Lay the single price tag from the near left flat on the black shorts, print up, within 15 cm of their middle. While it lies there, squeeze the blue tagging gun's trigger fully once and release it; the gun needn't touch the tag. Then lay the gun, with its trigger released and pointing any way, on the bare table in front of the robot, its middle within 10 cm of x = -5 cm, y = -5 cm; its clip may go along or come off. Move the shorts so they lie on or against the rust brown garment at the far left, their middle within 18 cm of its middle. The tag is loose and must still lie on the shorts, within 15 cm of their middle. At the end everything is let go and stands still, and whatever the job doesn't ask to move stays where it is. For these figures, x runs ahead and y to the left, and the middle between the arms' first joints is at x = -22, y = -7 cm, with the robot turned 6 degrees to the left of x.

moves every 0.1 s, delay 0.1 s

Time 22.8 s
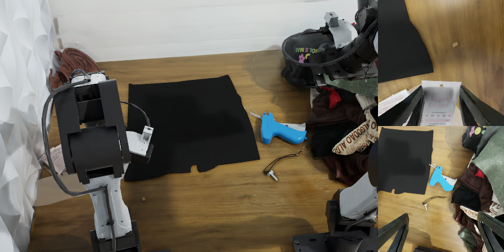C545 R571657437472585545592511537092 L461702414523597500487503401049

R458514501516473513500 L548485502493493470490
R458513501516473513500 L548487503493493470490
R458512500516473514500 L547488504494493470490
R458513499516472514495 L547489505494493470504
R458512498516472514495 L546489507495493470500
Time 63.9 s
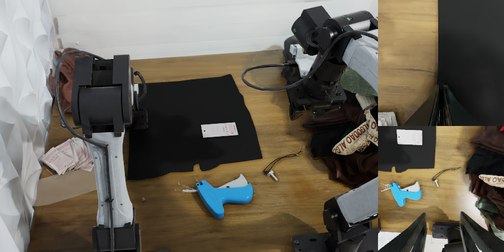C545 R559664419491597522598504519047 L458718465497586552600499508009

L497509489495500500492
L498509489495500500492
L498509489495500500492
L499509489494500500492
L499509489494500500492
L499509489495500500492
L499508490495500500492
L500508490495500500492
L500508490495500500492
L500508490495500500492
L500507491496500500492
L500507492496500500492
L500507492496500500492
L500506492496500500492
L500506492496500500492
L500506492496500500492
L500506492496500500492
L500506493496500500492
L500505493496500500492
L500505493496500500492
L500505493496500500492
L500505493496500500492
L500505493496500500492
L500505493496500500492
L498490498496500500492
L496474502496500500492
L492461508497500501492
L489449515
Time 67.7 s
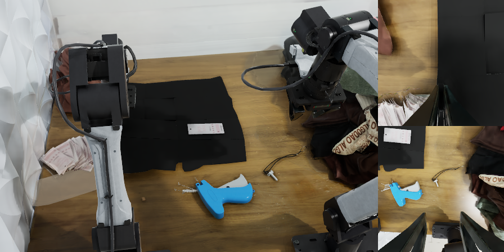C545 R559665419492597522598504519047 L448707467490595529599510504009

L480449552522500508492
L476447552522500510492
L479448551521500508492
L481449550522500507492
L480449547522500508492
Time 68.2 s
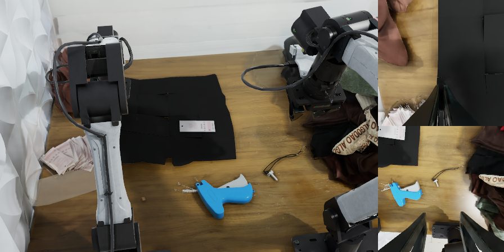C545 R559665419492597522598504519047 L443705472485595529599515502009

L470447550522500511492
L471448551523500510492
L476449548523500508492
L469448548522500510492
L474448548522501509492
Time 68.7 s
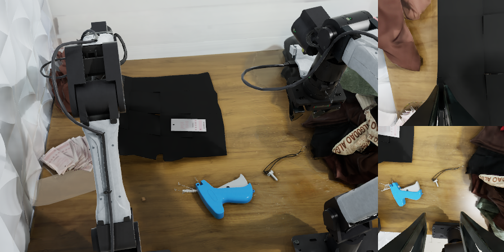C545 R559665419492597522598504519047 L438704474481594528598520500009

L477449547523500509492
L479450542522500508492
L468450543522500511492
L470450543523500510492
L458450544523500512492
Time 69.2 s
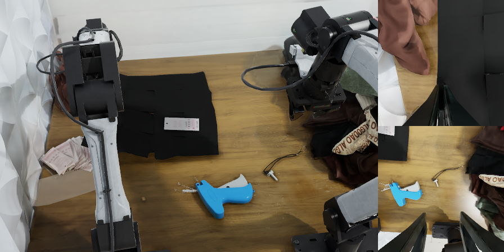C545 R559665419492597522598504519047 L432703476477593528597524498009

L466450543523500511492
L473449545524500510492
L475448545524500510492
L479447546525500509492
L480447546525500508492
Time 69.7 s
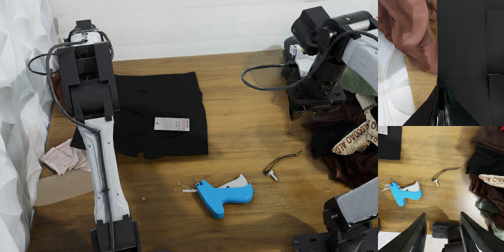C545 R559665419492597522598504519047 L427704476474593527596527497009

L466449545525500511492
L467449545525499510492
L470449545525499510492
L477447545525499509492
L483446545525500509492
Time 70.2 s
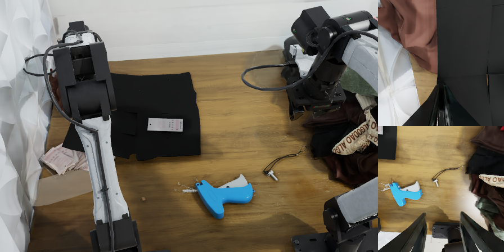C545 R559665419492597522598504519047 L423705476473592527596529497009

L484445546525500508492
L484446545525499508492
L474451543524499510492
L468461535521499510492
L467475526516500509492
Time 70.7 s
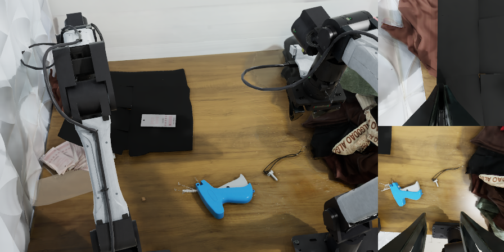C545 R559665419492597522598504519047 L420699482469589534594533499009

L469484522514500508492
L475489522513500508492
L482491521512501506492
L487497520510501505492
L489501517509500504492
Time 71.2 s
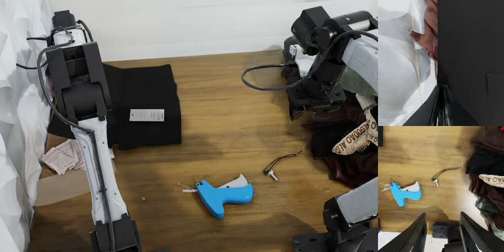C545 R559665419492597522598504519047 L411696484464585539592539501009

L490505516509500503492
L491505515509500503492
L491505515509500503492
L492504516509500502492
L493502516509500502492
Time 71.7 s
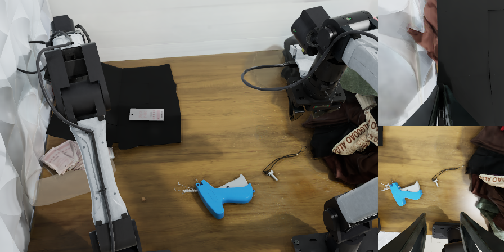C545 R559665419492597522598504519047 L410699483463584539592540501009

L494499516509500502492
L495497516509500502492
L495496516509500502492
L495496516509500502492
L495496516509500502492
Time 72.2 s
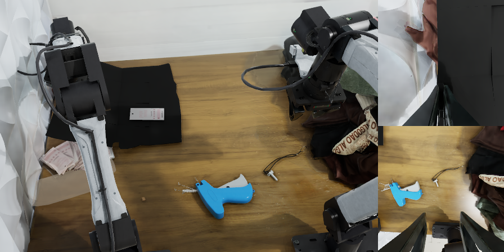C545 R559665419492597522598504519047 L410701484463584539592540501009

L495496515508500502492
L496494514508500502492
L496493512507500501492
L497493509505500501492
L498494506504500500492
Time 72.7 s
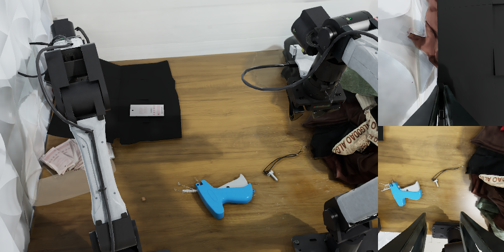C545 R559665419492597522598504519047 L409701487462581544591541503009

L499496503
L500497502
hold
hold
hold
